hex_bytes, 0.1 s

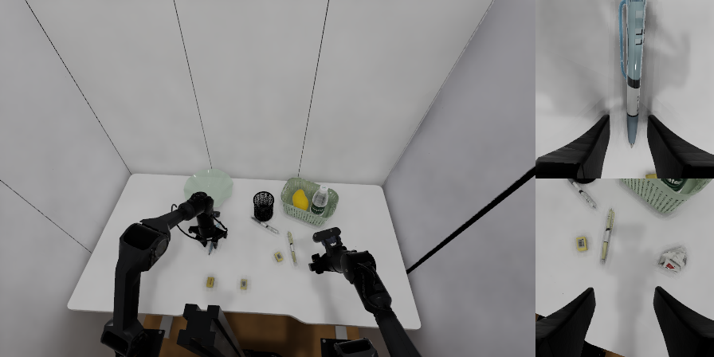R 191 782 317, -14 88 45, 96 0 30, 59. L -203 949 436, 2 97 -22, 98 -6 -18, 36. Camera 965, 1 78 63, 100 -2 0

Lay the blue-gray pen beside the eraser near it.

800800800800800800651800800800800800800A2B
